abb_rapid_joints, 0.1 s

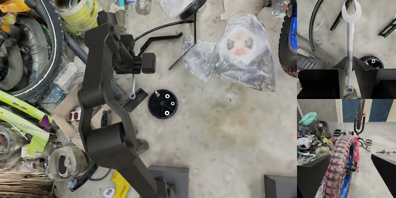R joints 0 67 89 -34 -1 1, 360 -187 548, 98 2 -21, 1 -100 -2, 86. L joints 17 125 97 -61 0 18, 400 312 118, 1 1 -100, -2 -100 -1, 9. Camera 179 96 743, 18 24 -95, 4 -97 -23
T_ROB_R: MoveAbsJ [0.2,67.4,89.4,-33.8,-1.0,0.8], vmax, fine, tool0;
T_ROB_R: g_MoveTo 85.7;
T_ROB_L: MoveAbsJ [16.7,125.3,96.9,-61.0,-0.1,18.1], vmax, fine, tool0;
T_ROB_L: g_MoveTo 9.2;

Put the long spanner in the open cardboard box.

T_ROB_L: MoveAbsJ [25.7,126.3,103.3,-66.6,-0.6,31.8], vmax, fine, tool0;
T_ROB_L: g_MoveTo 0.0;
